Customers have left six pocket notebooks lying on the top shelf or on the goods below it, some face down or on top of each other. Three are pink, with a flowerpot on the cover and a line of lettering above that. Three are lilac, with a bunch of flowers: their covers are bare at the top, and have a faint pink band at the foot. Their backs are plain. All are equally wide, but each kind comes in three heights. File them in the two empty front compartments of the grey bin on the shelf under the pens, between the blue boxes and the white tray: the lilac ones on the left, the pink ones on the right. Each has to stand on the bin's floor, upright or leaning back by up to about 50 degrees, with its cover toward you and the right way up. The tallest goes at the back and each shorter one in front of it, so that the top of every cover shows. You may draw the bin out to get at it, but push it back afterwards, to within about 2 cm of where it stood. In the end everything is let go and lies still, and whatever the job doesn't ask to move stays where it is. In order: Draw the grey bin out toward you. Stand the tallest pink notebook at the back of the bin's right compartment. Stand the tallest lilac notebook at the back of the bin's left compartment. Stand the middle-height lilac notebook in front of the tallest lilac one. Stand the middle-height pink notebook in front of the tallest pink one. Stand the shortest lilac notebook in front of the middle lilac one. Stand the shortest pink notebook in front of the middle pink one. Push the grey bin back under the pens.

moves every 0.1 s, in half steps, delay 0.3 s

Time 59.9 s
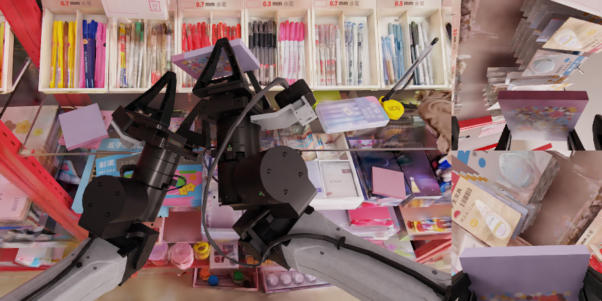C555 R504569337493462592541583538074 L487582334541455579462413470098

R502572464486492469500 L446504497480498545500
R501580476482498463500 L446500495480498547500
R495582484480500459500 L448508495476500549500
R497586486480502455500 L452522498472500549500
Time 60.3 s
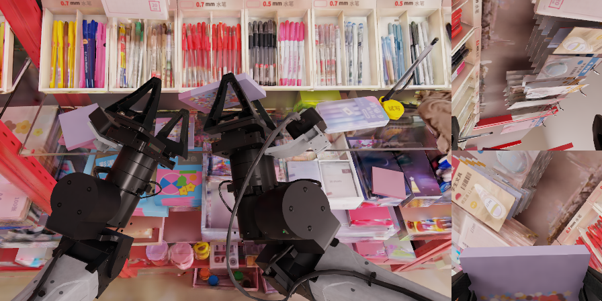C555 R507576329484466593545581537074 L478583334544468584477406476098

R499588486480504455500 L450526496472500549500
R501588484480504455500 L448524493472500549500
R503586484480506455500 L444522495472496549500
R507584484482506455500 L442522495474494549500
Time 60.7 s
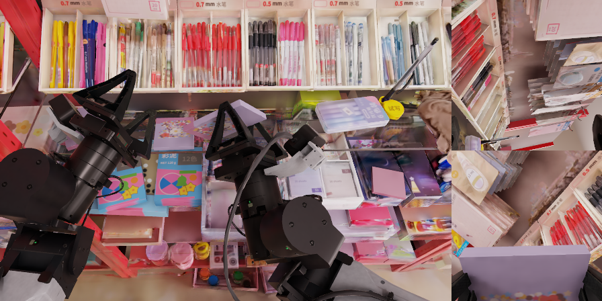C555 R506586326478478595558575531074 L468584334546488588499401487098

R509584484482506455500 L448526497473492551500
R511586485482508455500 L452530498471490553500
R511584485482508455500 L460526496471492555500
R513584483482508455500 L462520492473492555500
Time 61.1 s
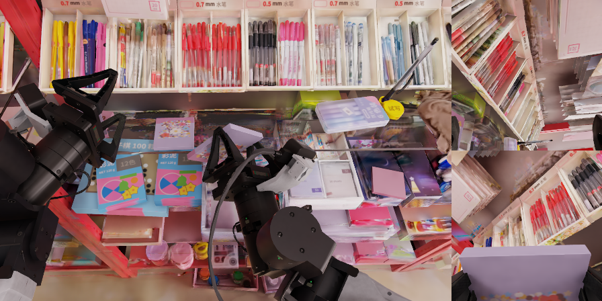C555 R505597324475490596572564526074 L458586335542509590521402500098

R515586485482508455500 L464522492475492555500
R515586483482508455500 L464524490475492557500
R515586485482508455500 L462522490473492557500
R517586483482508453500 L460518490475490559500
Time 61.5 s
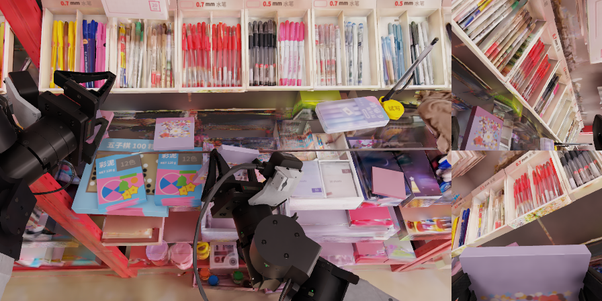C555 R504607321474503596583551521074 L454589336537530588543411513098

R514574491484510457500 L460516490475492559500
R510562495486512459500 L461516488475492559500
R508556502486514461500 L459514488475490557500
R506546508488516465500 L459512488475490557500
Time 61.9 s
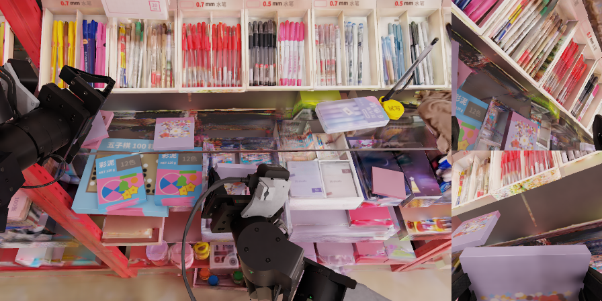C555 R503617319476515596592536517074 L449592336524549584563426524098

R503534516490518469500 L459510488475492555500
R501534516490520469500 L456506492475492555500
R501534516489520471500 L456506492475492555500
R503532516491520474500 L458506490475492555500
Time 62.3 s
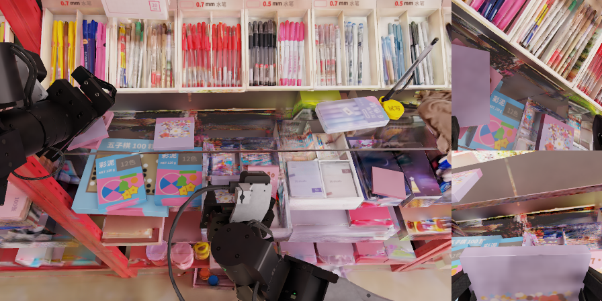C555 R502626320483527595597519512074 L446594337509563577578447533098

R509532512495518480500 L459506488477492553500
R514530509499516486500 L459502488480492549500
R516522505502514492500 L461498486484492543500
R516516505504512496500 L464496490486492535500
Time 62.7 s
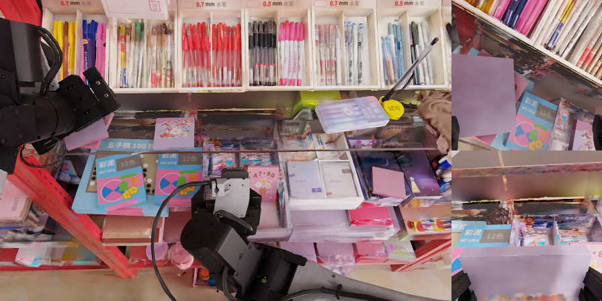C555 R499633322492536593600506506074 L442597338493572569587471539098

R518512503504510498500 L470496491489492529500
R518514503504510498500 L472496495491492526500
R520518503502510498500 L476496495493492524500
R520526501502510496500 L476496497493494522500
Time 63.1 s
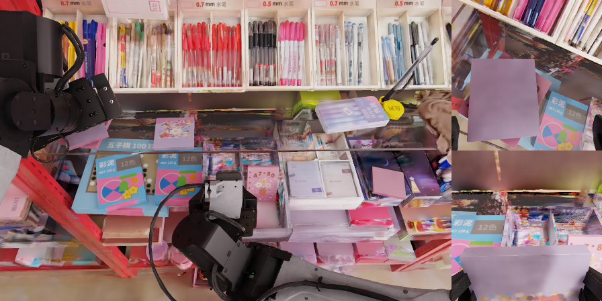C555 R499636323495537593600502505074 L439599338481576562590488542098

R522524501502508496500 L480492497495494520500
R520518499502508496500 L482488495497494516500
R520510501502508498500 L484484493499496512500
R518506501502508498500 L484482493501496510500
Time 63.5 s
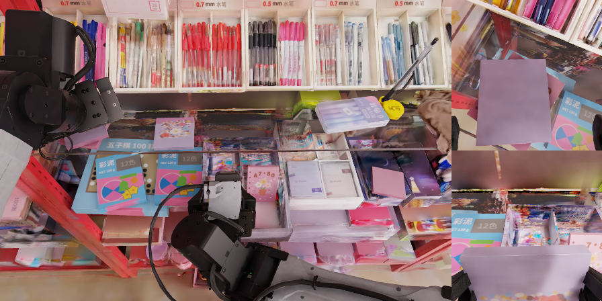C555 R499638323495538592600502505074 L438601338474577559590497544098

R518506501502508498500 L486480493501496510500
R518506501502508498500 L486482493502496508500
R518506501502508498500 L488484493502498506500
R514504501502506498500 L494494496
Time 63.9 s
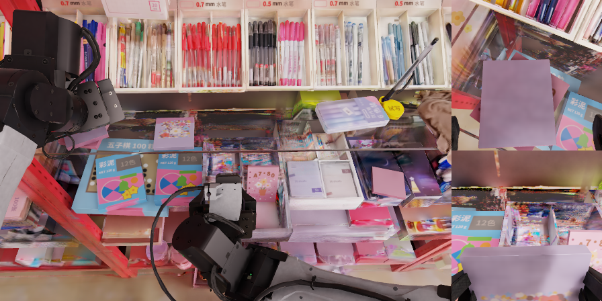C555 R499639323495538592600502505074 L437601338472577558590499545098

R510502502 L496498496
R506500502 L498498498
hold
hold
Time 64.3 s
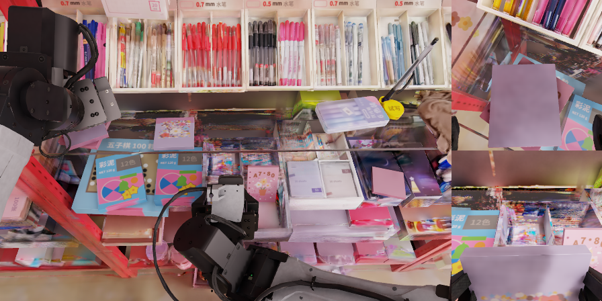C555 R501640323498537593600501502074 L436600338469576558589502545098

hold
hold
R494506500502502500500
R488512501502502502500
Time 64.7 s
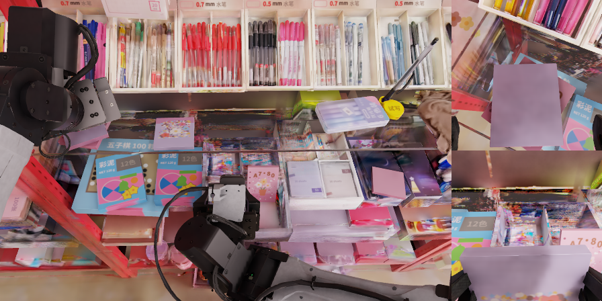C555 R502640323498537593600501501074 L436600338469576558589502545098

R488520501
R490524503
R490522503
R490522503
R489522511502498506500
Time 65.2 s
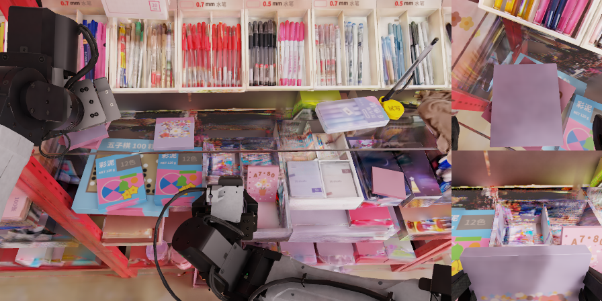C555 R501642324500537593600500500074 L436600338469576558589502545098

R489522517502498506500
R491526528
R488530533
R484522541500494502500
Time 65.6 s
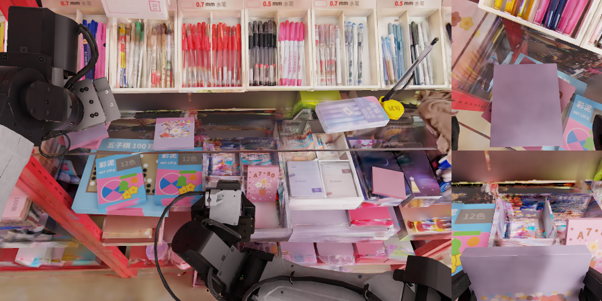C555 R501647325500536593600502499074 L436599337469576558589502545098

R476514549502492504500
R473506555502492504500
R469498559504492504500
R468488544504490506500
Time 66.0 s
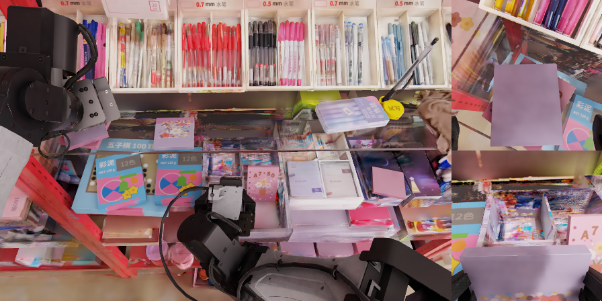C555 R502653331503536593600501496074 L436599337469575558589502545098

R468486540504490506500
R470490537504490506500
R470496539502490504500
R475500529502490504500
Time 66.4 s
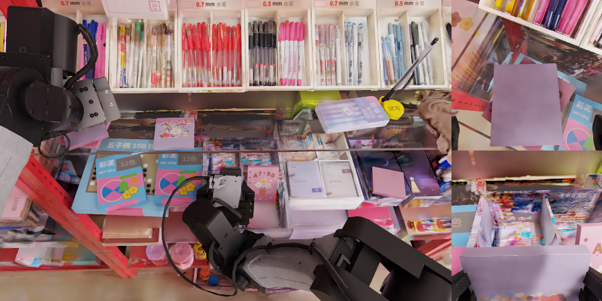C555 R502655338504536593600501496074 L436599337469575558589502545098

R477500519500490502500
R479500513500492502500
R481504511500492502500
R483508511500492500500
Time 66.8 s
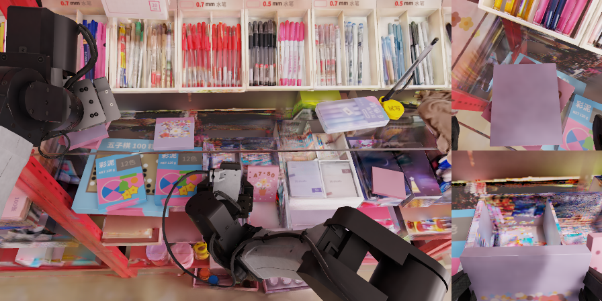C555 R502657341503536593600501496074 L436599337469575558589501545098

R485508511500492500500
R484504507500492500500
R484500505500492502500
R484500503498492500500
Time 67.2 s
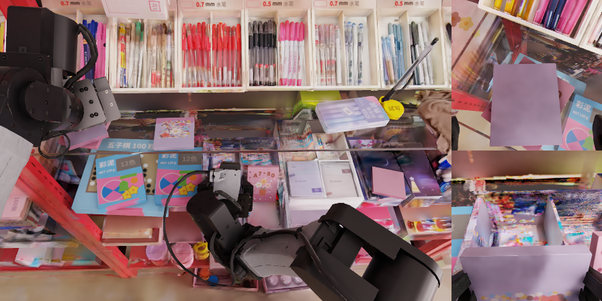C555 R502659342503537593600500496074 L436599337469575558589501545098

R484500503498492500500
R486500503498494500500
R486500503498494500500
R488500503
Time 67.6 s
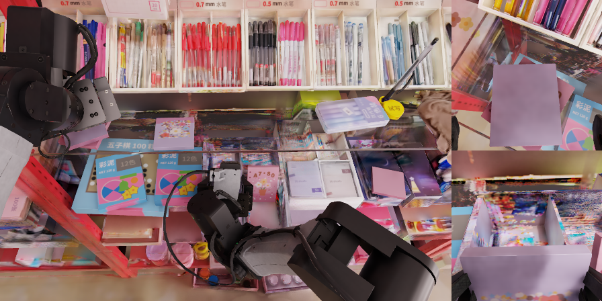C555 R502659343503536593600501497074 L436599337469575558589501545098

R488500503
R490500503
R492500502
hold
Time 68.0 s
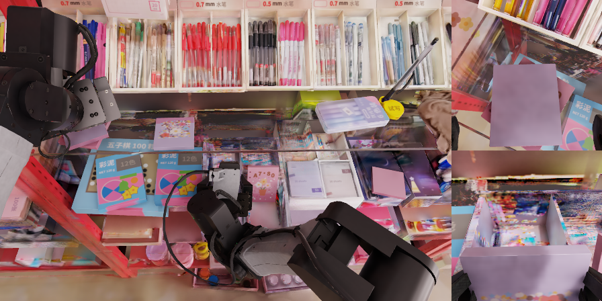C555 R501659343502536593600500498074 L436599337469575558589501545098

hold
hold
hold
R502500500500500500517
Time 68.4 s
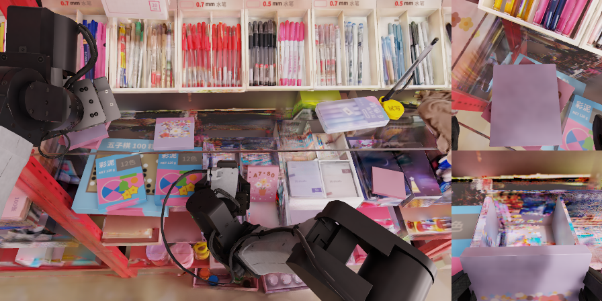C555 R500659343500537593600501500074 L436599337469575558589501545098

R502498500500500500517
R502498500500500500511
hold
hold
hold
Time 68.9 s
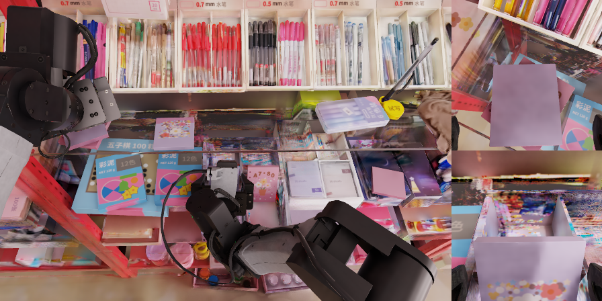C555 R500659343500537593600501500089 L436599337469575558589501545098

R505490476 L496516508
R506480454500502498500 L491532518502498502500
R507472436 L491540520
R509472430 L491536518
R515482439 L489522517
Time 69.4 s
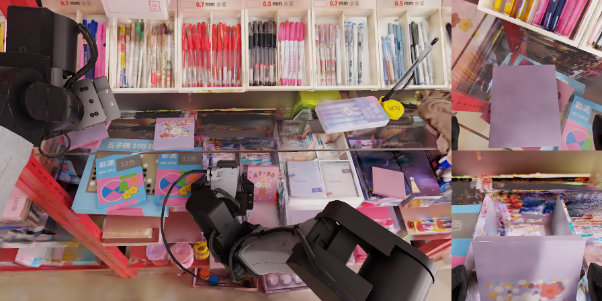C555 R500659342500538593600500500089 L436601338470575559589501545098

R522494451498506500500 L489516513
R522500461498506498500 L490514509
R521502473 L490518507
R517504483 L490522507
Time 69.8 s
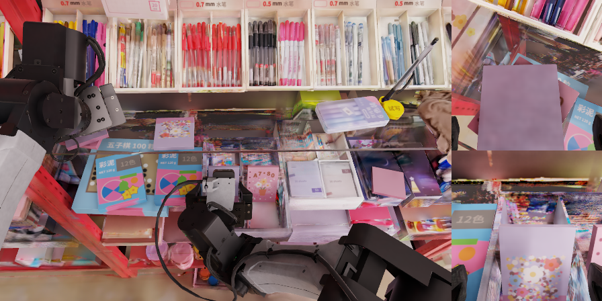C555 R498653333498536593600501502089 L436606341469575559589501545098

R517504489 L490524505
R516504491 L492516504
R514502491 L494516504
R514502491 L494518502
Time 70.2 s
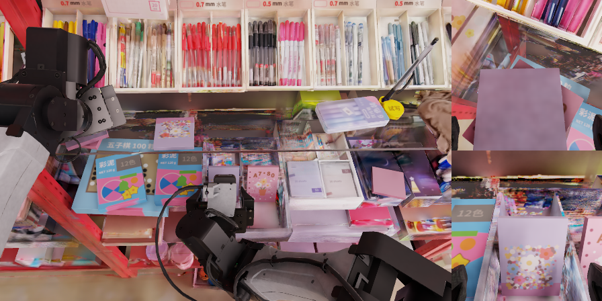C555 R499653331499537593600500501089 L435608342469575559589501546098

R510500493 L492522502
R506498494 L492518500
L492510500
L494504498
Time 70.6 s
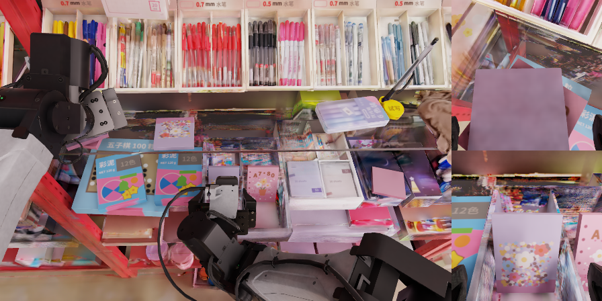C555 R500654330500537593600500500089 L435610342469575559589501545098

L494504498
L494504498
L494506498
L496504498
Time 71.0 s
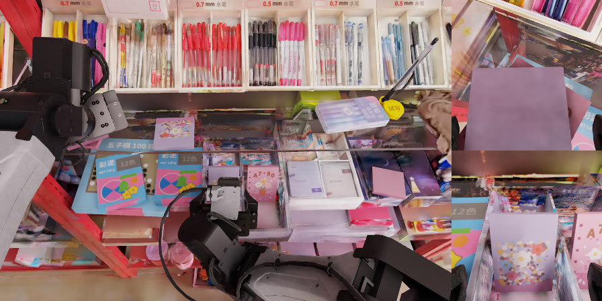C555 R501653330501537593600500499089 L435611343469574559589501545098

L498504498
hold
hold
hold
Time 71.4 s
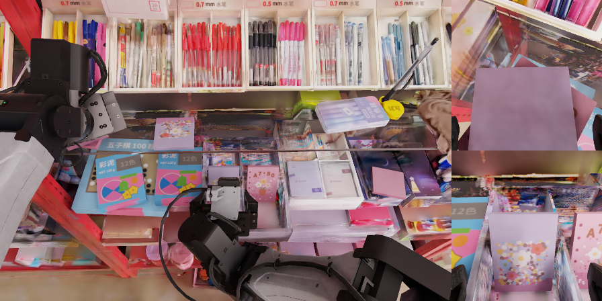C555 R501653330501537593600500499089 L434612342469575559589502545098

hold
L500500500500500500494
L500500500500500500494
L500500500500500500489
L500500500500500500489
L500500500500500500489
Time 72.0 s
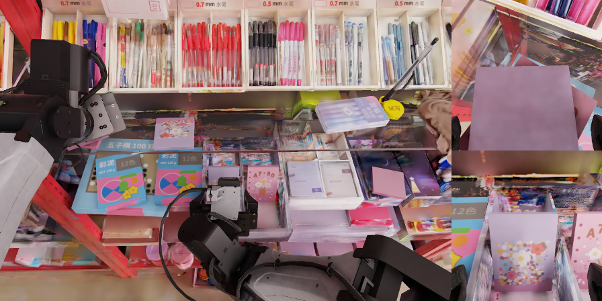C555 R501653329501537593600500499089 L434612342469575559589502545092

L500500500500500500489
L500500500500500500489
L500500500500500500489
L500500500500500500489
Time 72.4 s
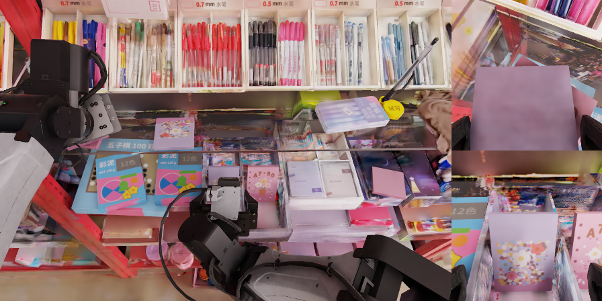C555 R501653329501537593600500499089 L434612342469575559589502545075

L500500500500500500494
L500500500500500500494
R502482496500490504509 L502478490496500498494
R506464490498478508509 L505454480492502498504
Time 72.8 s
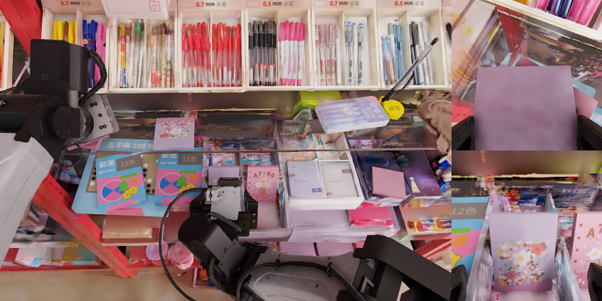C555 R501653329501537593600500499089 L434612342469575559589502545073

R511446485499474512505 L519434481498506494500
R511436485499472514500 L528430491502512490500
R511442485499472512500 L550462493505522484500
R511450483498470508500 L564482493507530478500
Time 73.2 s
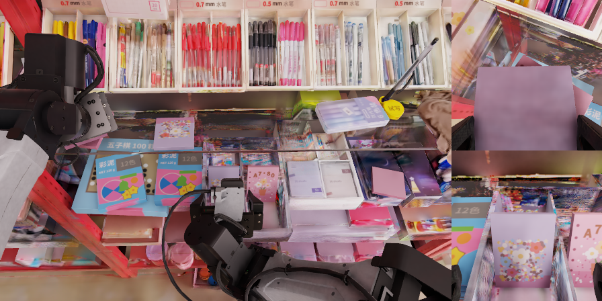C555 R503648327493536593600505506098 L434605341470574560589500545074

R511454481498470508500 L579494490511536473500
R509452478498470508500 L589490488515540471500
R505446478499470510500 L592482493520542469500
R503440480501468512500 L594478499522544469500
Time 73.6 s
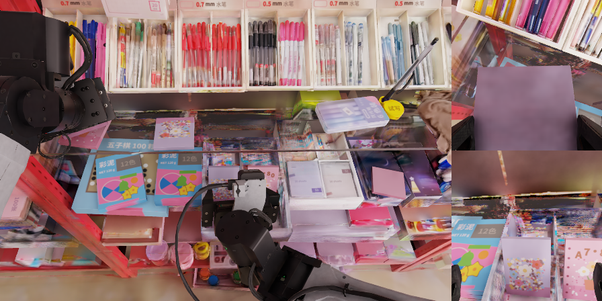C555 R506636325479532592597515517098 L440601339483574565593490536074

R497462486500474506500 L570480505517534477500
R495456488500474506500 L572482504517534477500
R495444486502470508500 L578480502519536473500
R503422488503470514500 L588476494522542469500
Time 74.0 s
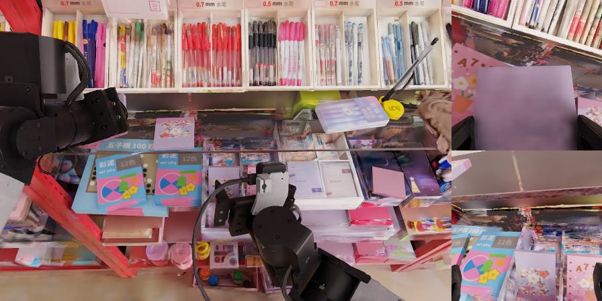C555 R509625322466527590593523528098 L451600336506571571595475518074

R505400488507468520500 L592464493524544465500
R501400486507464520500 L594450495526544463500
R499410484507462516500 L594442495524544463500
R497414482505462516500 L592438493524544463500
